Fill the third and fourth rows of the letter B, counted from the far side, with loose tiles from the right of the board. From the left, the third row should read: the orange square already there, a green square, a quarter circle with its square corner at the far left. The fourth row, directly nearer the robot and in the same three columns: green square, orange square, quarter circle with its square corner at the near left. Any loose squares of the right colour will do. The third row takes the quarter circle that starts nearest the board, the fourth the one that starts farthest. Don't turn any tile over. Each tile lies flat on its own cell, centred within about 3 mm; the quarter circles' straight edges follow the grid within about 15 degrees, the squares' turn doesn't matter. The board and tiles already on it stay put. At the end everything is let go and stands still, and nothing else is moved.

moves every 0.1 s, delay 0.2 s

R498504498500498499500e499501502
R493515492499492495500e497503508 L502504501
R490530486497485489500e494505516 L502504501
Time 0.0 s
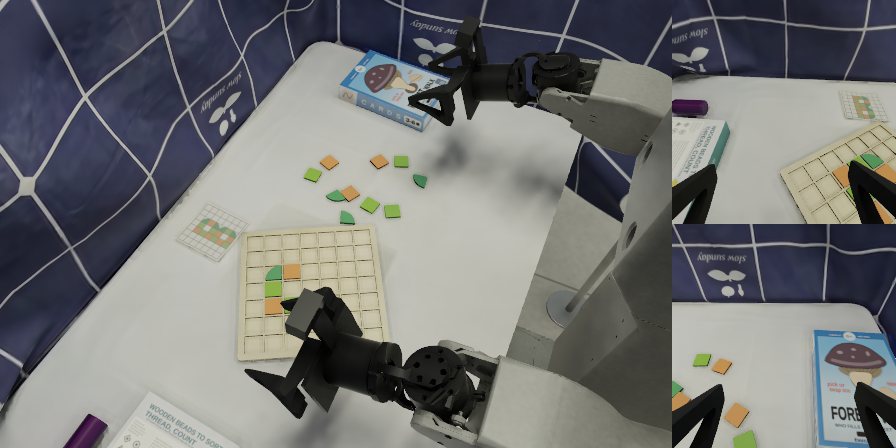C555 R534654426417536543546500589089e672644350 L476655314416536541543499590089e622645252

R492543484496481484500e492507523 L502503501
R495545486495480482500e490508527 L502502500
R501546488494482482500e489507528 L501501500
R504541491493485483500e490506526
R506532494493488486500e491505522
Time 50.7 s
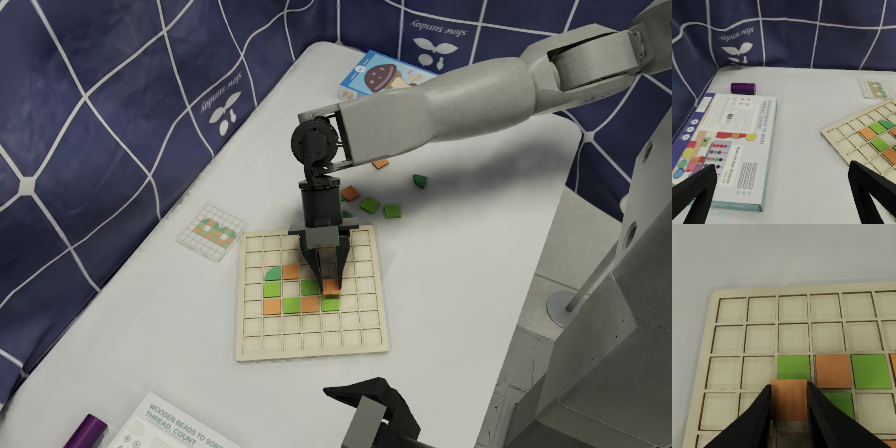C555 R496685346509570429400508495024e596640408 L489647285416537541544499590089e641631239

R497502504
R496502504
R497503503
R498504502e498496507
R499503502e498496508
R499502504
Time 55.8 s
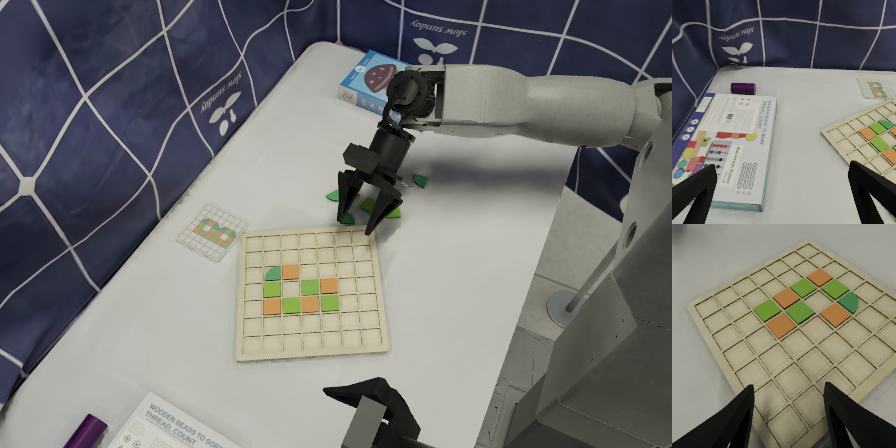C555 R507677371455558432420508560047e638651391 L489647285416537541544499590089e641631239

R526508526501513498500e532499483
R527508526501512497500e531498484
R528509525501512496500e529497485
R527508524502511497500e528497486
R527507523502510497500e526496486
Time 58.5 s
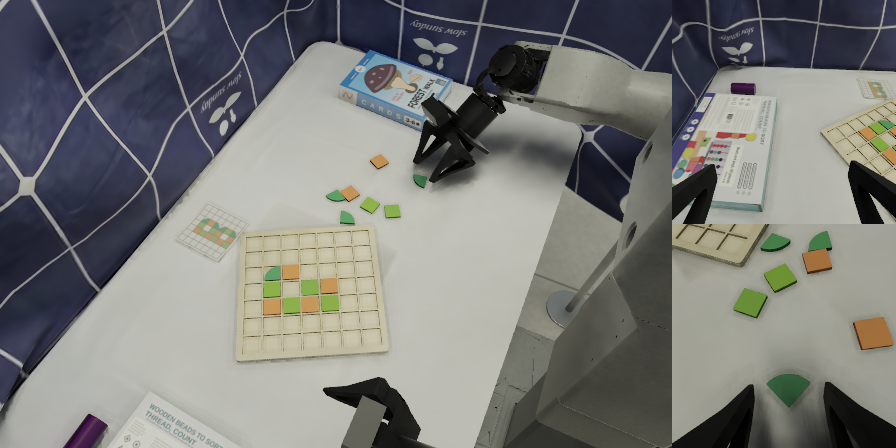C555 R536686403438570464456508590047e668647376 L489647285416537541544499590089e641631239

R495507497
R495507497
R497505498
R498504498
R498504498
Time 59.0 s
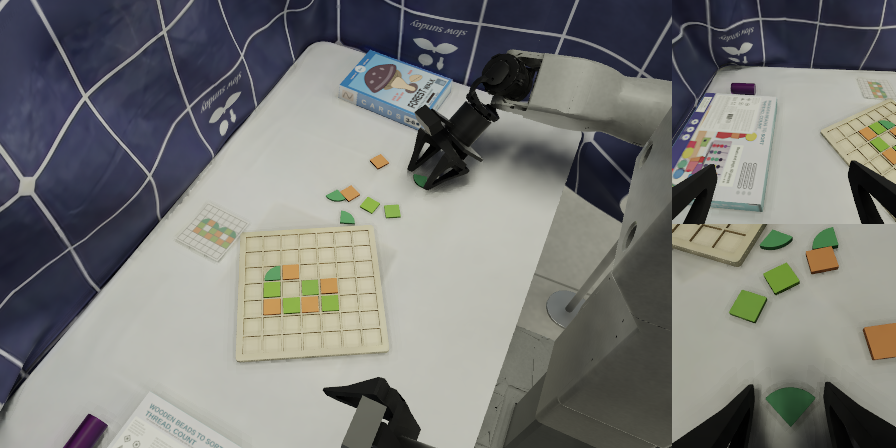C555 R534688401438570463456508590047e666648375 L489647285416537541544499590089e641631239

R498504499
R499503499
hold
hold
R500502500
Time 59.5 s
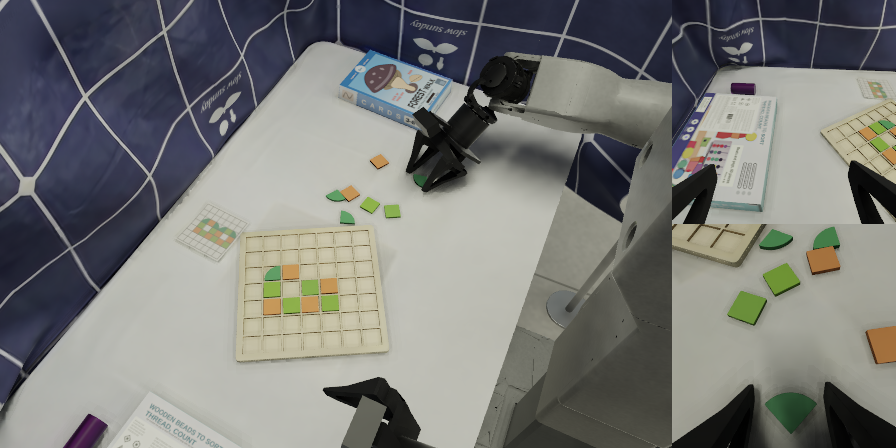C555 R534689401438570464456508590047e665648375 L489647285416537541544499590089e641631239

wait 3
R500501500500499499480
R500501500500499499480
R500500500500500500489
R502500500500500500494
R501500500500500500494
R501500500500500500494
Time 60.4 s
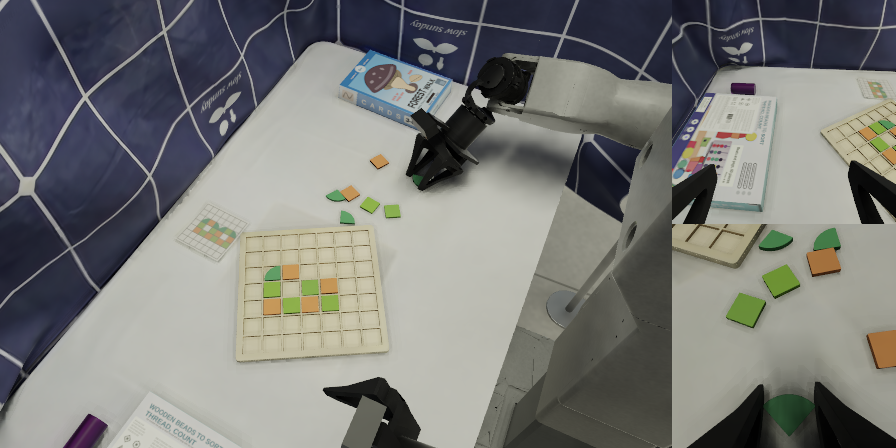C555 R533689401438570464456508589034e664649375 L489647285416537541544499590089e641631239

R500499501500500500504
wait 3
R498494503
R496488506
R489483516500508500500
R480479526501515501500
R483484518500512502500
R481490513499512501500
R478494522499516500500
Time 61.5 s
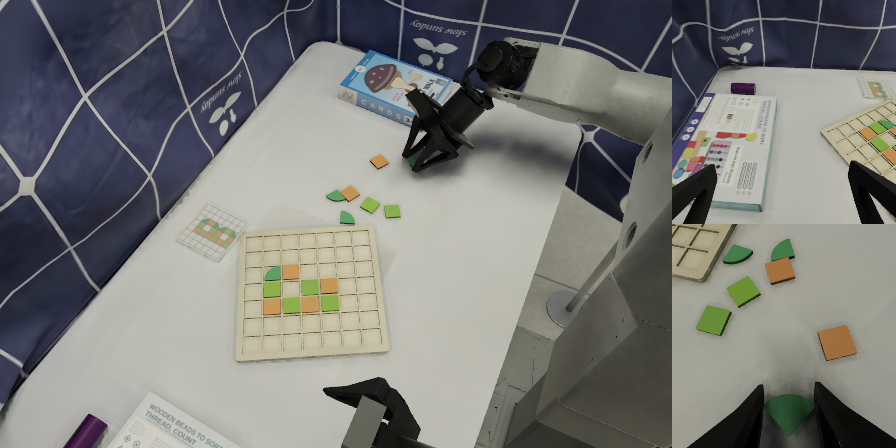C555 R529683410434570473469507595034e660650374 L489647285416537541544499590089e641631239

R483495518500513501500
R479496518499512502500e470506477
R478501521499515500500e465506474
R482503516499513500500
R479502506499510502500
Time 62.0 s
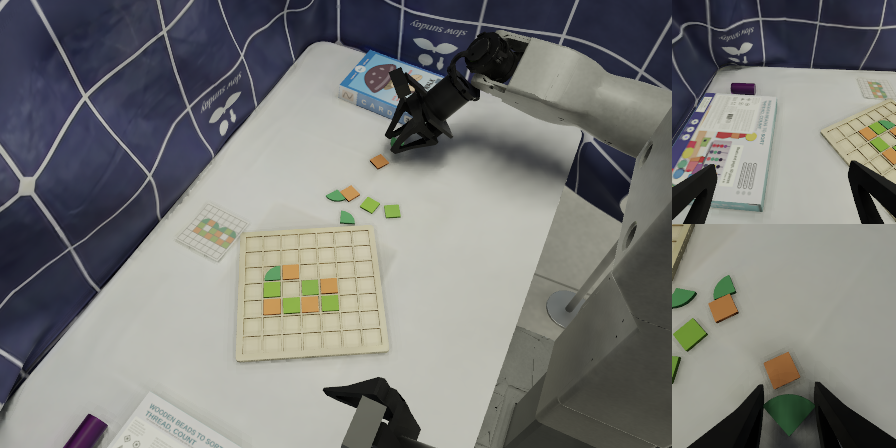C555 R522683421431571490493507600034e650652366 L489647285416537541544499590089e641631239

R481506508499510501500
R484509509498511500500
R485507504498508500500
R489502502499505501500
R492504501
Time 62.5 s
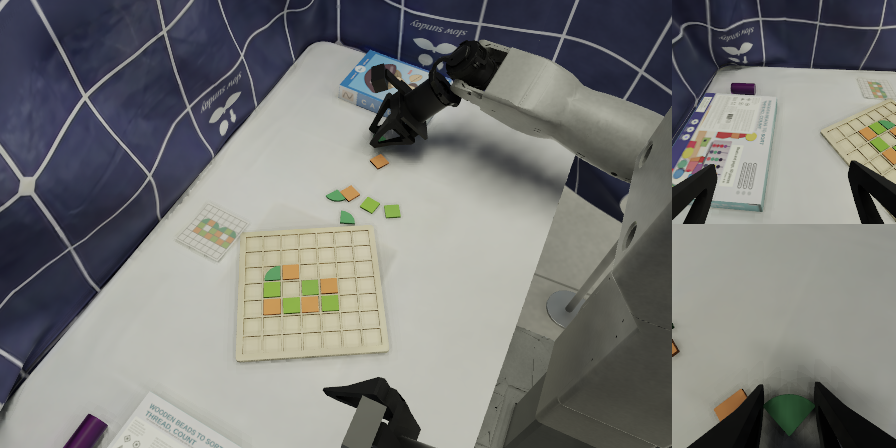C555 R514685425429570501509508599034e639653359 L489647285416537541544499590089e641631239

R494506501
R494507501e499501507
R494506500e500501507
R493505499
R494505501
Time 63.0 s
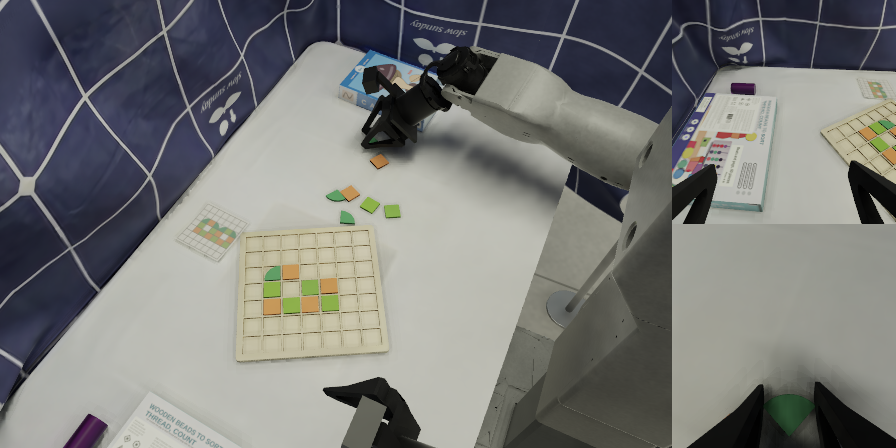C555 R511688426429570502511509599034e635653357 L489647285416537541544499590089e641631239

R494503499
R496501499
R498500499e502500504
R498500499e502500504
hold
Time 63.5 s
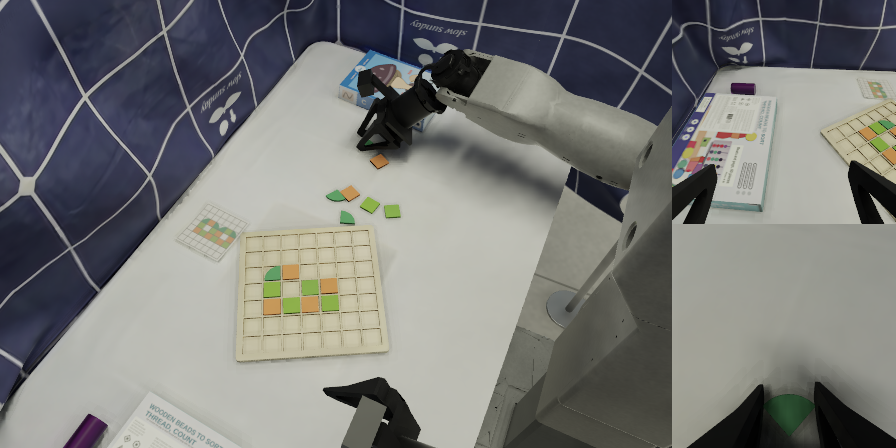C555 R509689426429570502512509599034e634654359 L489647285416537541544499590089e641631239

hold
hold
hold
R500500500500500500514
R500500500500500500506
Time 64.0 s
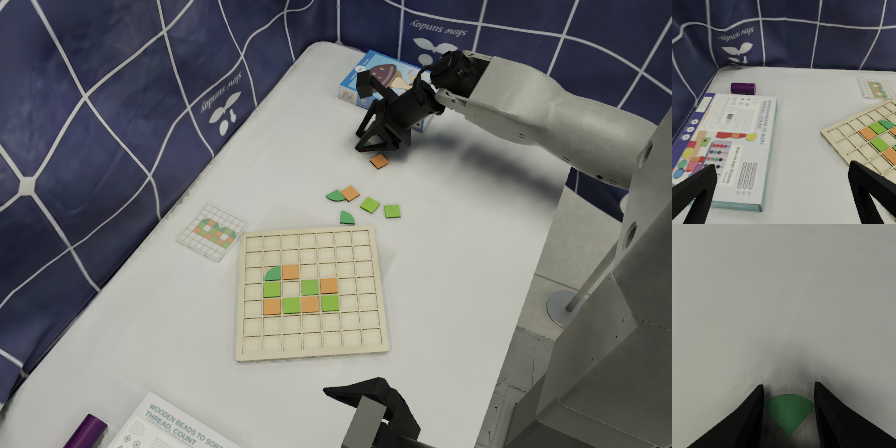C555 R509689425429570502511509599034e635654359 L489647285416537541544499590089e641631239

hold
hold
hold
hold
hold
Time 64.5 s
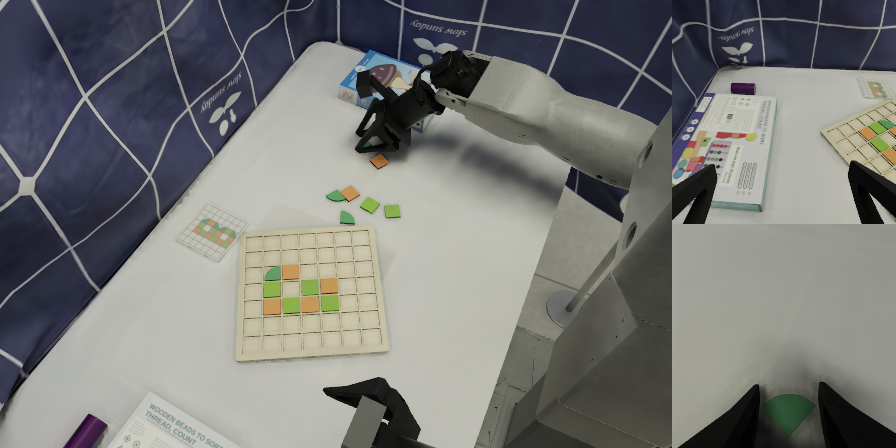C555 R509689426429570502511509599040e635654360 L489647285416537541544499590089e641631239

R500493500
R500486500
R500480500
R499477500
R499485499
R499493500
hold
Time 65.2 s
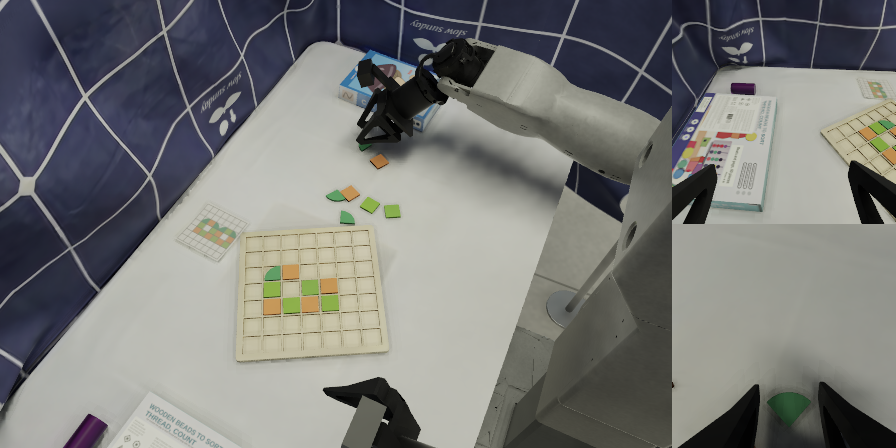C555 R509682426429570502512509599040e635654361 L489647285416537541544499590089e641631239

hold
hold
R498499499500498500500e500500502
R494499498500493502500e499501510
R489498499501486504500e497501521
R488499501502480505500e495501531
